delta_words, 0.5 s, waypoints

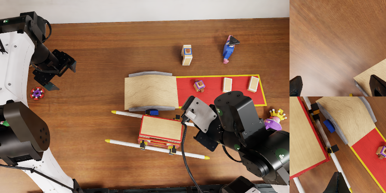R 143 565 149, -35 82 45, 57 -19 80, 0. L -270 630 311, 14 99 -2, 61 -7 79, 76. Camera 793, 0 93 36, 100 0 0

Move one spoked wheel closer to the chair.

R right 35 down 24 away 5 tipnear 2 cw 27 tipleft 13 L left 149 down 37 away 17 tipaway 2 cw 19 tipleft 7 open 1
